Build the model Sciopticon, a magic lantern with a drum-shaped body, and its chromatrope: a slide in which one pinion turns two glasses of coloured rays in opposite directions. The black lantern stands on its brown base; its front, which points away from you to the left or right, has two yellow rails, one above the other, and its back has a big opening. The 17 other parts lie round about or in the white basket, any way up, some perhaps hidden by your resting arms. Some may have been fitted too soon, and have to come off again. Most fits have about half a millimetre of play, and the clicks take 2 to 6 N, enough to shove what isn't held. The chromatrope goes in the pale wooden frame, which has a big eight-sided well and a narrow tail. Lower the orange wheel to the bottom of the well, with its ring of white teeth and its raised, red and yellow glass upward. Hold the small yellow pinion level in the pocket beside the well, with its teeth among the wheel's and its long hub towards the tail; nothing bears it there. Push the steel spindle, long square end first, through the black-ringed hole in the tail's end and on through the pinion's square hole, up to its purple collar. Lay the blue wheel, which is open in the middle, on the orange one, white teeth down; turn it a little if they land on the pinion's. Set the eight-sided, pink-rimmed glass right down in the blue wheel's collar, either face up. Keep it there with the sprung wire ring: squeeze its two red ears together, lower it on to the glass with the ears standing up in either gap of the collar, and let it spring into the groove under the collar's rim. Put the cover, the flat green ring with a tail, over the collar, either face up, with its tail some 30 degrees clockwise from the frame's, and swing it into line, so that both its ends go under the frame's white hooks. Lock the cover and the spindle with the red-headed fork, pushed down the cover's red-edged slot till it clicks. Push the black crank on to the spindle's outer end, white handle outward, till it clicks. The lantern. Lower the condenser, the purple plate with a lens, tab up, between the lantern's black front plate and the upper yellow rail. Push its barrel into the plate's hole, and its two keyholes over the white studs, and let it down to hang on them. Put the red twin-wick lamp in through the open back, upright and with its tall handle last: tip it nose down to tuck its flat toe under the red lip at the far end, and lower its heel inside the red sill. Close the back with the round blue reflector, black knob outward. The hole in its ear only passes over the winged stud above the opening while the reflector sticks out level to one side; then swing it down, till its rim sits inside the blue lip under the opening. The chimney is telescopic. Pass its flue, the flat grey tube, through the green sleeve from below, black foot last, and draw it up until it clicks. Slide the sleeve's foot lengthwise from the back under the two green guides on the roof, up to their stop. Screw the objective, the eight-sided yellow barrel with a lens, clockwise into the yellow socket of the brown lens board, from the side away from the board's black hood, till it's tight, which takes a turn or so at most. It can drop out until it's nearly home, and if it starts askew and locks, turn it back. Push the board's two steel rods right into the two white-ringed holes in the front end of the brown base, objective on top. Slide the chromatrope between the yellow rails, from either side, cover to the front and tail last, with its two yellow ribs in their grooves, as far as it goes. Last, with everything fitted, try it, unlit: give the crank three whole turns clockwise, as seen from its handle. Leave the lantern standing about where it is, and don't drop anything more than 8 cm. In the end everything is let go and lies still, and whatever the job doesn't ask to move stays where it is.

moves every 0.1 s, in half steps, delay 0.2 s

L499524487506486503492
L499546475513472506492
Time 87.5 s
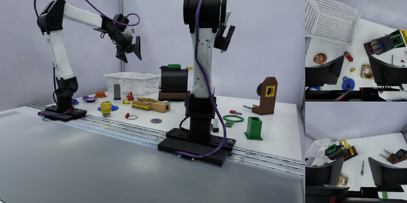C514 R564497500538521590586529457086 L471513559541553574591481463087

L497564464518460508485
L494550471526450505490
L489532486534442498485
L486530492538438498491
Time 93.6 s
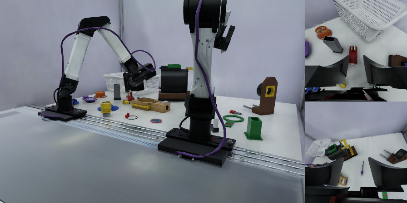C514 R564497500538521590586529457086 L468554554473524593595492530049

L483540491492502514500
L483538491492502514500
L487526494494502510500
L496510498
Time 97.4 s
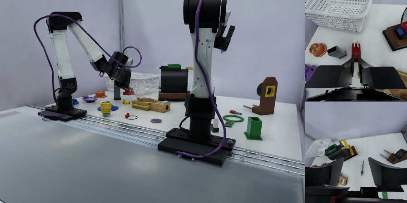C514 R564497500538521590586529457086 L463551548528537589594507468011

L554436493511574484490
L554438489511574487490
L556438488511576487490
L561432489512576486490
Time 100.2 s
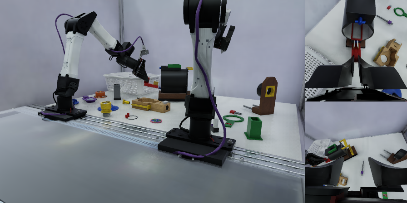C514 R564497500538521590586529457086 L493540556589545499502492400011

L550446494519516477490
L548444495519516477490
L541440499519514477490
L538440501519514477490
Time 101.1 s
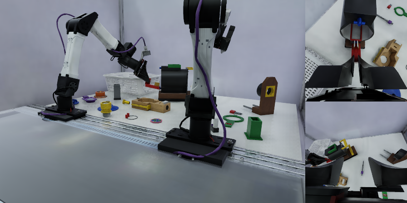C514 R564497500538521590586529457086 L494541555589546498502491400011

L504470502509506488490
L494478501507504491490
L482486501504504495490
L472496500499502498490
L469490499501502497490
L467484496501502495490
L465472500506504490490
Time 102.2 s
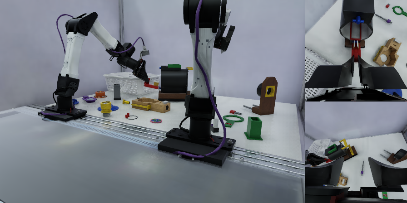C514 R564497500538521590586529457086 L493541555589545496499492400011

L473478493507504489490
L473506493
L472516496
L470518497
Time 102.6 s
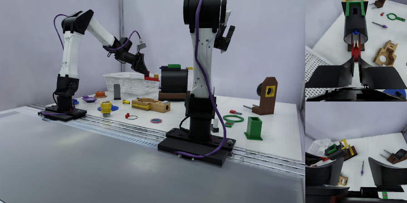C514 R564497500538521590586529457086 L493531556593536495494500400011

L470520497498496504490
L473518497498496504490
L482506497
L492498495
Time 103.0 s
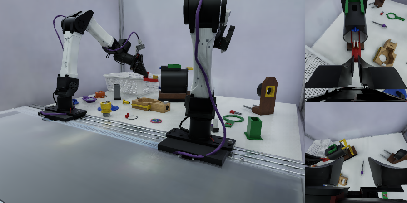C514 R564497500538521590586529457086 L491533555593536495495499400011

L497498495
hold
L501506497
L501508497
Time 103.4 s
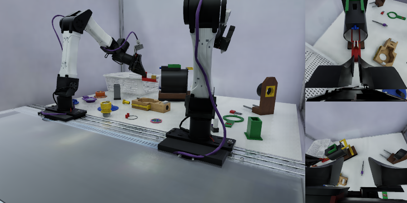C514 R564497500538521590586529457086 L489532555593536496495500400011

L501506497
L501508497
L501506497
L501506497
L501506497
L500504500
L500504500
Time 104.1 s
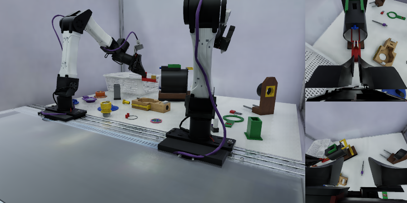C514 R564497500538521590586529457086 L489532555593536496495500400011

L502504499
hold
hold
hold
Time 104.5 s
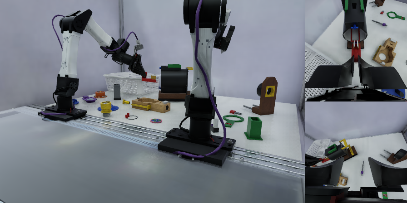C514 R564497500538521590586529457086 L489533555593536495495499400011

hold
L514504501
L527506503
L537506504500498500490
L549506508
L540498516504494500490
L538490524508492498490
L536482530510492497490
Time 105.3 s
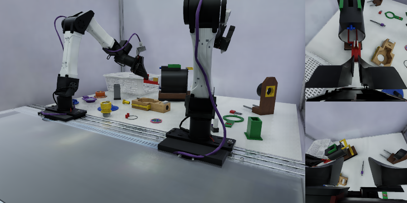C514 R564497500538521590586529457086 L493536552592537492493495400011

L538480533511492496490
L534480531511494496490
L541482529513494495490
L545482529516496495490
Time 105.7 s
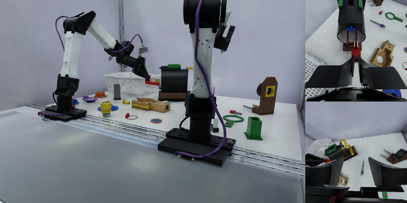C514 R564497500538521590586529457086 L494537552592538493495492400011

L551484530518496494490
L556484527519498493490
L555480523521500492490
L555478523520500491490
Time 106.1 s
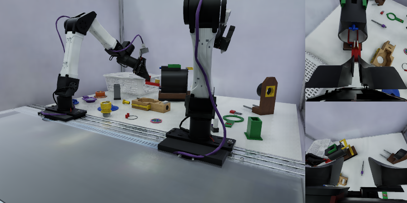C514 R564497500538521590586529457086 L495538553591540494498490401011

L554478521520500491490
L554478521520500491490
L554478521520500491490
L554478521521500492490
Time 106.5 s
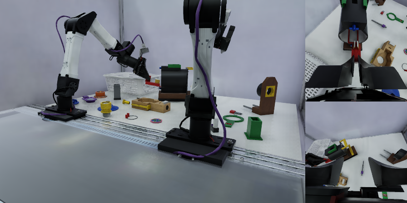C514 R564497500538521590586529457086 L495538553591540494498490401011

L554478521521500492490
L554480521520500491490
L554480521520500491490
L554480521520500491490
L549480520518500492490
L541482518517500493490
L537482515517500493490
L531484514515500494490
L526484512513500495490
L521486511511500496490
L518486510510500497490
L500500500500500500490
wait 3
L496496500
L491494501
L487490501
L485488498
L484482500502500499490
L483478503503500498490
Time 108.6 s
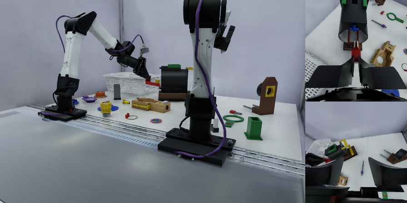C514 R564497500538521590586529457086 L495537553591540494497490401011

L482472506507500496490
L482472506507498496490
L486468508510498494490
L489464509511500491490
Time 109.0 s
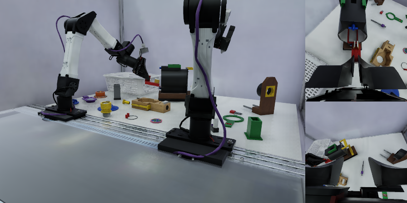C514 R564497500538521590586529457086 L494537553591540493497490401011

L490460511513500490490
L491462512513500490490
L494458513516500488490
L498456513518500487490
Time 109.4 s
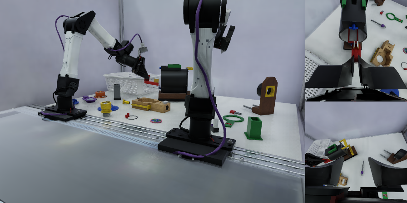C514 R564497500538521590586529457086 L493536553592540494497491400011

L498458513516500488490
L505460513517500490490
L509462511515500491490
L511464510514500492490
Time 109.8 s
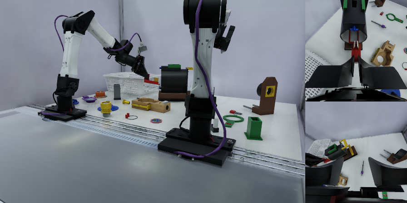C514 R564497500538521590586529457086 L493535553592538494497493400011

L515464510514500492490
L521466511512500493490
L522466513512498493490
L526466512512498493490
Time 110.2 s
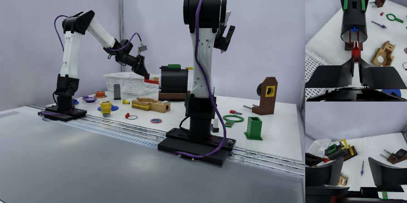C514 R564497500538521590586529457086 L493535554592538495497493400011

L528468516513498495490
L528468520513496495490
L529470525513496495490
L531470526511494496490
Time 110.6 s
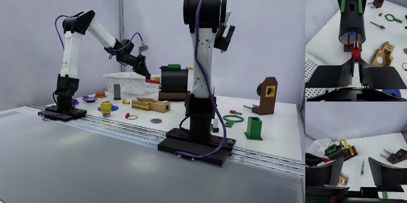C514 R564497500538521590586529457086 L495534552592537493495494400011

L530474527511494496490
L531478526510494497490
L531482526510494497490
L531482528510494497490
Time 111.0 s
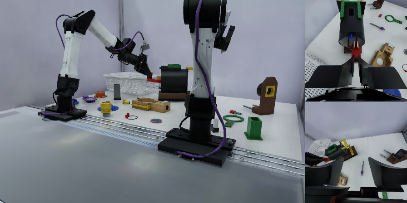C514 R564497500538521590586529457086 L497533552593537493495495400011

L531480528510494497490
L532478527511494496490
L532478527511494496490
L527480526510494497490
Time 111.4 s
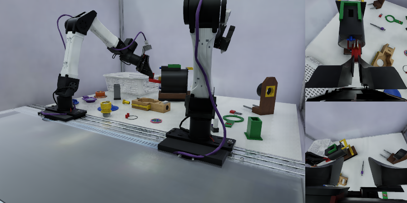C514 R564497500538521590586529457086 L500533552592538493495495400011

L521480527510494497490
L517478529510494497490
L515478529510494497490
L515478526509494495490
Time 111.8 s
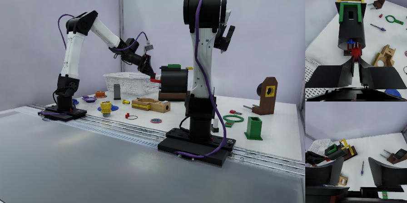C514 R564497500538521590586529457086 L501533551592538493495495400011

L513482525510494497490
L511484522507494496490
L509488515507496496490
L506492510
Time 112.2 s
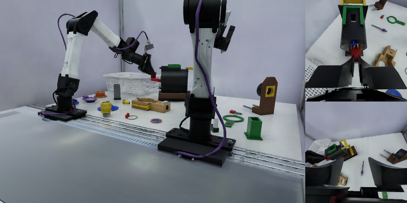C514 R564497500538521590586529457086 L502532553592538495496497400011

L505496504
hold
hold
hold
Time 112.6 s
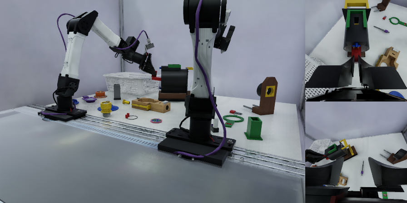C514 R564497500538521590586529457086 L503531555593537497498499400011

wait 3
L501506497499500503490
L502512496
L503514498
L503518498500502504490
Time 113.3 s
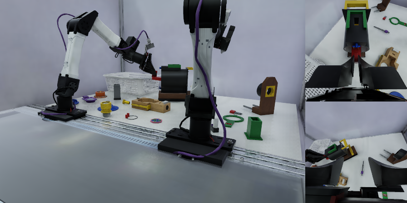C514 R564497500538521590586529457086 L504531555593537498498500400011

L503522501
L503520501500502504490
L504518500
L507516500
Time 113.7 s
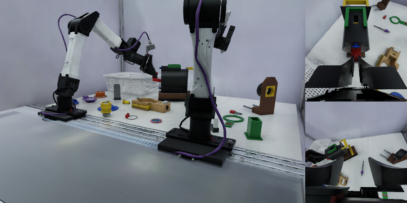C514 R564497500538521590586529457086 L504533555593538497497498400011

L507512500
L510512501
L513510502
L511508503505500497490
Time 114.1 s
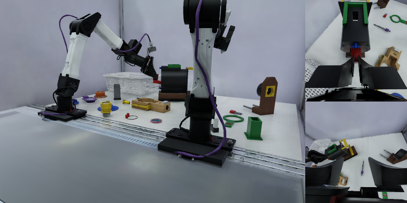C514 R564497500538521590586529457086 L505536554592539496497497400011

L513508502
L513510502
L512512500501498497490
L513514499
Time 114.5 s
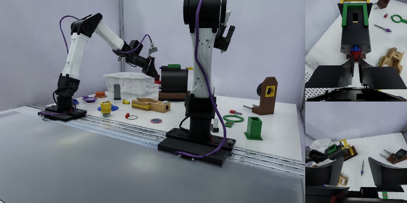C514 R564497500538521590586529457086 L508536554593538496496500400011

L514510501
L512510500499500498490
L507510500
L504506500
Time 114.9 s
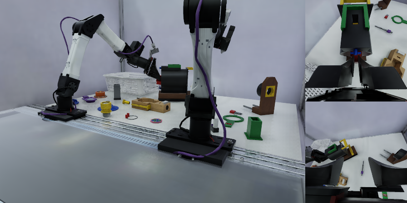C514 R564497500538521590586529457086 L510537554593537496496500400011

hold
hold
hold
hold
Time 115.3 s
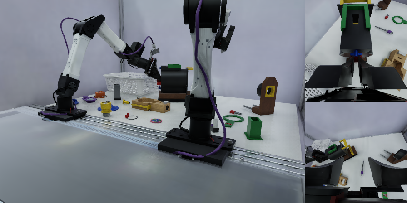C514 R564497500538521590586529457086 L511538554593536496496500400011

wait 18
L499502498500500500518
L499502498498500501518
L497502499498500501517
hold
hold
hold
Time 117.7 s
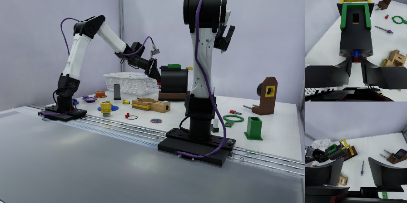C514 R564497500538521590586529457086 L511538554593536496496500400028

hold
L499498498499500491500
L499498498500498484500
L499498498500498477500
L496506493496500474500
L494502497497500472500
L494498501498498469500
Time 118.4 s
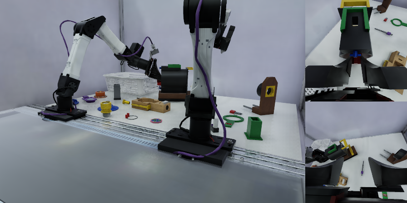C514 R564497500538521590586529457086 L512538554595530496496500400028

L491500505498498469500
L491498505498496469500
L491496505500498477500
L490494503500496484500
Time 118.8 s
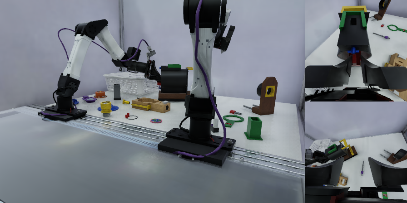C514 R564497500538521590586529457086 L512538553598517495495499400028

L490494503499498491500
L488500503500496496500
L485510502
L486512504496496500500
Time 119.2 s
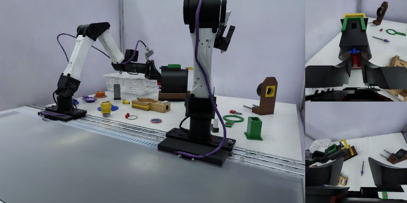C514 R564497500538521590586529457086 L513536553599509495495501400028

L486512504496496500500
L491506505
L497504502
hold
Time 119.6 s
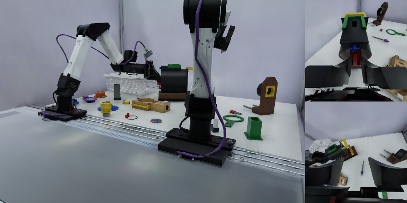C514 R564497500538521590586529457086 L511537554600509496496500400028

hold
hold
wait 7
L502500499501500502472
L502502499501500502472
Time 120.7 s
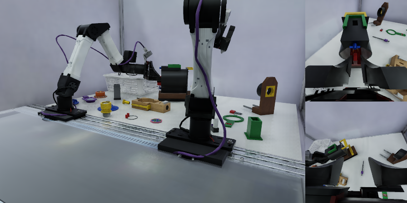C514 R564497500538521590586529457086 L511538554600508496496499400028

L500500500501500502483
L501500497498500501490
L501502497498500501490
L501500497498500501490
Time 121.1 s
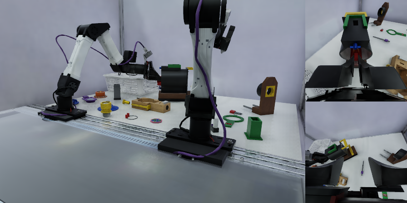C514 R564497500538521590586529457086 L511538554600508497497499400011

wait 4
L504502500
L511502498
L512502500
L517502501
L523502500499500498490
L525502499
L528502500
L529502502
L529502502501500497490
L529502502
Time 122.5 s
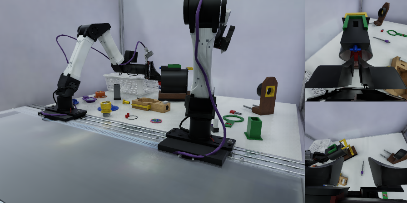C514 R564497500538521590586529457086 L513538554600508497497499400011

L529504502500500496490
L526504501
L523502500
L516502500
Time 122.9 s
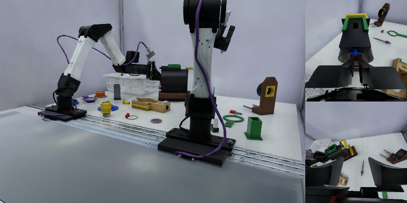C514 R564497500538521590586529457086 L515538554600507497497500400011

L514502501
L514502501
L514502501
L512502500
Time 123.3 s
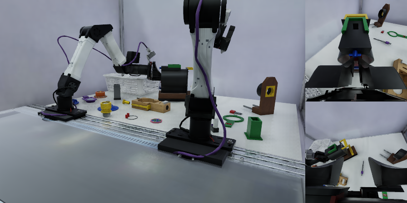C514 R564497500538521590586529457086 L516538554600507497497499400011

L507500500
hold
hold
hold
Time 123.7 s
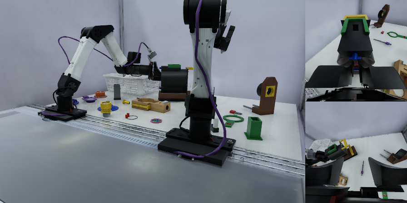C514 R564497500538521590586529457086 L517538554600506497497499400011

L498502501501500497490
L497506502500500496490
L495506503499500491490
L492508502501498490490
L490510503500498488490
L490510503502496487490
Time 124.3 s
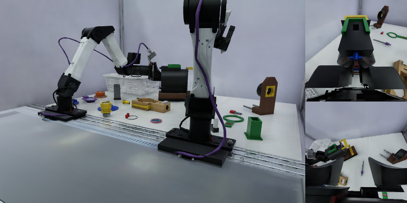C514 R564497500538521590586529457086 L517538554600504496496498400011

L492508502502496492490
L492506502504496495490
L494506501
L494506501
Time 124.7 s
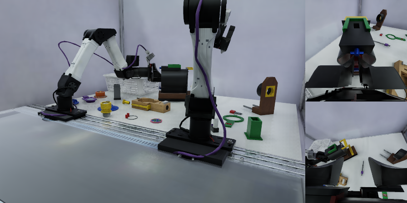C514 R564497500538521590586529457086 L517539554600499496496497400011

L494506501
L494506501
L494506501
L494506501
L494506501503496498516
L494506501503496498516
L494506501503496498515
L492496502505498497500
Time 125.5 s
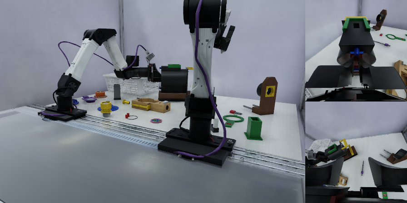C514 R564497500538521590586529457086 L517540554600499496496497400018

L492488502507498496500
L494486501505500497500
L496488500
L478484502
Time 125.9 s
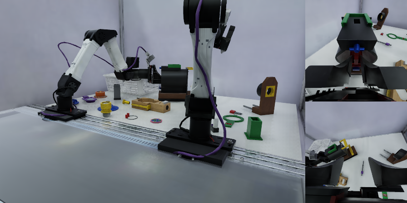C514 R564497500538521590586529457086 L517541554600500497497497400026

L462480502
L453478502
L459478506
L464476505
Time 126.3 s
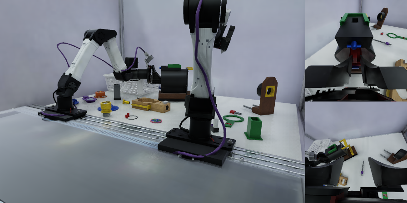C514 R564497500538521590586529457086 L514541554600499498498498400026

L470474501
L471470498
L473464502505502497500
L474464504504502495500
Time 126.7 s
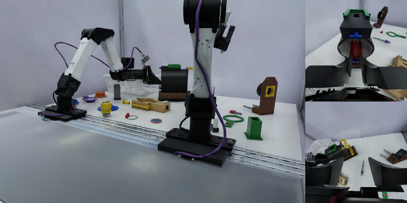C514 R564497500538521590586529457086 L509542554600501499499496400026

L475466501504504495500
L476468503505504497500
L478470502
L484470500
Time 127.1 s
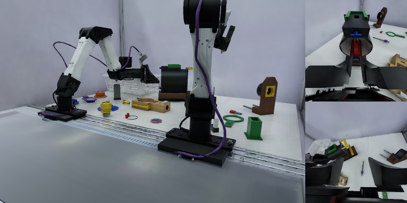C514 R564497500538521590586529457086 L506541554600500499499497400026

L490474499
L493478500
L493480500
L493480500
